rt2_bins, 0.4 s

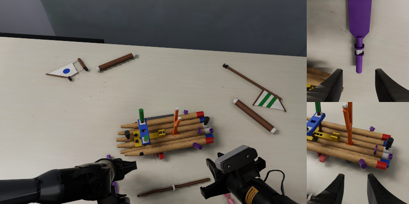R 215 -166 151, 71 43 -55, 51 -86 0, 26. L 188 117 70, 39 12 -91, -31 95 -1, 37. Camera -8 -31 734, 55 6 -83, 10 -99 0

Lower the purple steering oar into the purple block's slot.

0 128 128 128 128 128 128 184 131 131 107 127 128 127 157
